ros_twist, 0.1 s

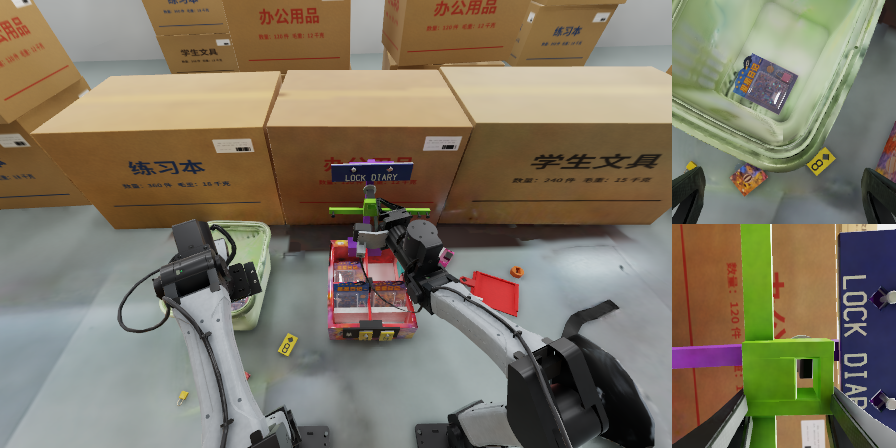R 445 -37 318, 94 33 0, 1 -3 100, 48. L 247 313 273, 42 17 -89, 38 -92 0, 95. Camera -71 69 822, 68 1 -73, -1 -100 -2

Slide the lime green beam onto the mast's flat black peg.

right_twist: {linear: {x: 0.000, y: 0.000, z: 0.000}, angular: {x: 0.00, y: 0.00, z: 0.00}}
right_gripper: {position: 0.037}
left_twist: {linear: {x: 0.000, y: 0.000, z: 0.000}, angular: {x: 0.00, y: 0.00, z: 0.00}}
left_gripper: {position: 0.096}
